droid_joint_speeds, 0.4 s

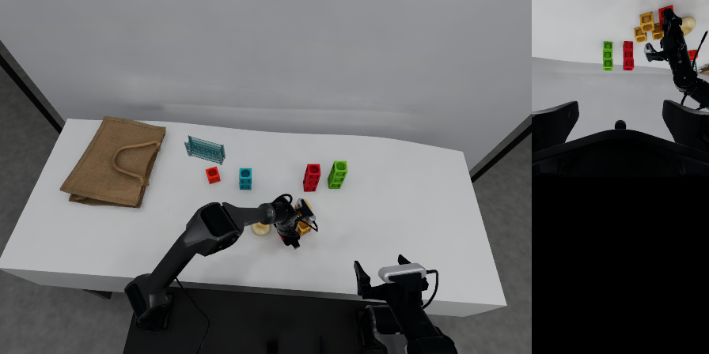R joints 0 1 -29 8 62 -6, 105 -263 342, 85 19 -49, -21 98 1, 100. L joints -52 138 -88 0 38 6, 278 -62 30, 7 -11 -99, 85 53 0, 44. Camera -121 2 1101, 50 2 -86, 7 -100 2

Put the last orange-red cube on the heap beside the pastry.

[0.00, 0.00, 0.00, 0.00, 0.00, 0.00, 0.00, -0.01, 0.00, -0.01, 0.02, 0.01, -0.03, 0.41]
